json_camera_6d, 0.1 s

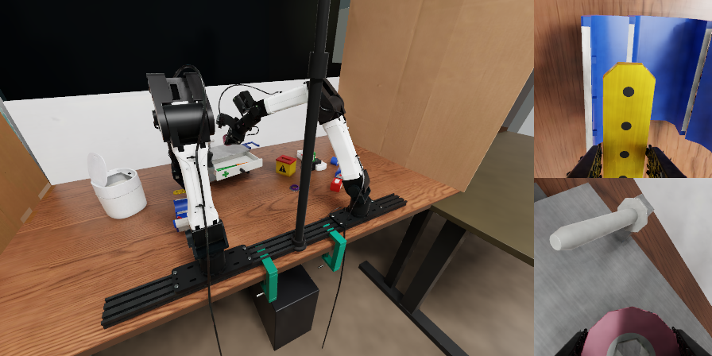R -175 -172 951, -68 36 63, 9 -82 57, 43. L -268 32 724, 1 87 50, 37 46 -81, 21. Camera 528, 0 -86 -51
{"right": {"position": [-0.175, -0.172, 0.951], "rotation": [-0.725, -0.445, -0.526, 0.091, -0.819, 0.567], "gripper": 0.043}, "left": {"position": [-0.268, 0.032, 0.724], "rotation": [0.931, -0.191, 0.312, 0.365, 0.459, -0.810], "gripper": 0.021}}

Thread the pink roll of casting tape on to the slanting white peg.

{"right": {"position": [-0.183, -0.165, 0.913], "rotation": [-0.609, -0.110, -0.785, -0.205, -0.935, 0.290], "gripper": 0.032}, "left": {"position": [-0.270, 0.020, 0.723], "rotation": [0.933, -0.183, 0.308, 0.359, 0.478, -0.802], "gripper": 0.015}}
